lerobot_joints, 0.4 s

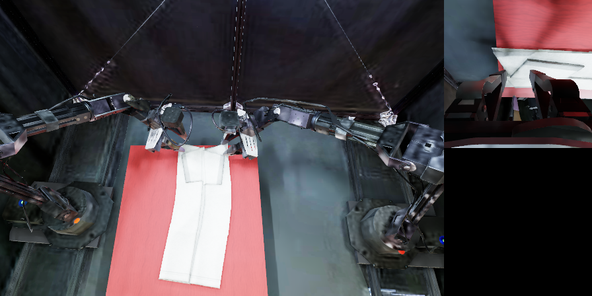R joints -35 19 6 44 43 -72, 210 24 124, -13 64 -76, -98 -19 1, 30. L joints 54 -2 35 -51 49 94, 215 153 127, -13 -65 -75, 98 -18 -1, 31. Camera -154 21 848, 45 1 -89, 6 -100 1
{"right_j1.pos": -35.3, "right_j2.pos": 18.5, "right_j3.pos": 5.6, "right_j4.pos": 44.5, "right_j5.pos": 43.0, "right_j6.pos": -72.2, "right_grip.pos": 50, "left_j1.pos": 53.9, "left_j2.pos": -2.3, "left_j3.pos": 34.9, "left_j4.pos": -50.6, "left_j5.pos": 49.1, "left_j6.pos": 94.4, "left_grip.pos": 52}

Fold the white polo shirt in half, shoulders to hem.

{"right_j1.pos": -35.8, "right_j2.pos": 18.3, "right_j3.pos": 5.6, "right_j4.pos": 44.6, "right_j5.pos": 43.1, "right_j6.pos": -72.7, "right_grip.pos": 52, "left_j1.pos": 53.9, "left_j2.pos": -2.3, "left_j3.pos": 34.9, "left_j4.pos": -50.6, "left_j5.pos": 49.1, "left_j6.pos": 94.4, "left_grip.pos": 53}
